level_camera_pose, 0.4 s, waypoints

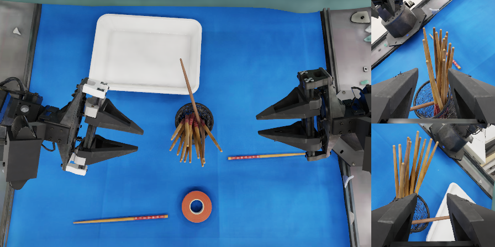R 143 411 88, -95 30 -10, -28 -65 70, 28. L -80 412 61, 94 30 -20, -33 54 -77, 28. Camera 665, 2 98 21, 100 -2 0
R536603272405530490472435570028 L480603265594530480467554423028

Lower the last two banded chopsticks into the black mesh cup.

R547612270416552487446422533028 L468611253580551469440567456029
